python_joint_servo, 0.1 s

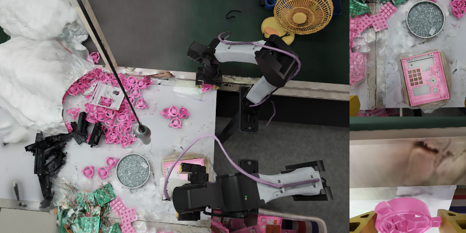R joints -31 88 45 -53 -8 59, 188 -245 30, -1 18 -98, -100 1 1, 52. L joints 12 78 98 -84 6 10, 275 203 310, 46 -1 -89, 1 -100 2, 94. Camera 295 203 1088, 2 -27 -96, -100 -8 0
right.servo_j([-0.543, 1.527, 0.780, -0.922, -0.147, 1.029])
right.gripper.move(0.052)
left.servo_j([0.210, 1.353, 1.708, -1.462, 0.106, 0.175])
left.gripper.move(0.094)

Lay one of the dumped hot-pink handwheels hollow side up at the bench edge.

right.servo_j([-0.560, 1.526, 0.748, -0.873, -0.175, 1.009])
right.gripper.move(0.041)
